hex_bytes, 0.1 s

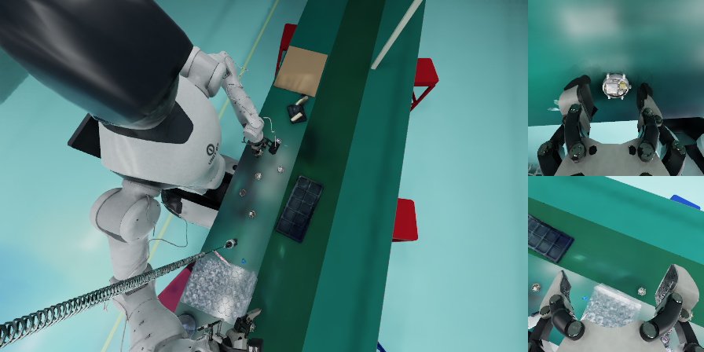R -9 649 -306, 80 60 2, 4 -3 -100, 120. L -36 995 458, 8 100 -4, -42 0 -91, 60. Camera 1010, -1 96 29, 100 1 0

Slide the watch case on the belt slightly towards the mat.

8008008008008008000008067FB7F8800800800811
